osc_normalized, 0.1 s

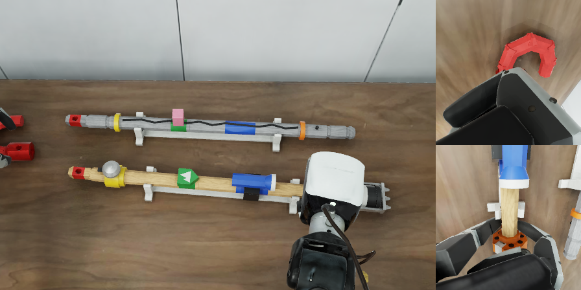R 480 -141 29, 15 -2 -99, 99 -7 15, 21, tips -1 136 179, -6 174 176, -16 123 109, -30 128 112, -51 130 118. L 554 369 56, 14 -40 -90, 99 3 14, 48, tips 50 127 169, 46 194 165, 39 129 100, 54 130 101, 76 130 103. Camera 150 8 844, 46 0 -89, 1 -100 0

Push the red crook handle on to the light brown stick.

[0.000, 0.000, 0.000, 0.000, 0.000, 0.000, 1.00, 0.000, 0.000, 0.000, 0.000, 0.000, 0.000, 0.000, 0.000, 0.000, 0.000, 0.000, 0.000, 0.000, 0.000, 0.000, -0.001, -0.002, -0.008, 0.000, 0.000, 0.000, 0.03, 0.000, 0.000, 0.000, 0.000, 0.000, 0.000, 0.000, 0.000, 0.000, 0.000, 0.000, 0.000, 0.000, 0.000, 0.000]
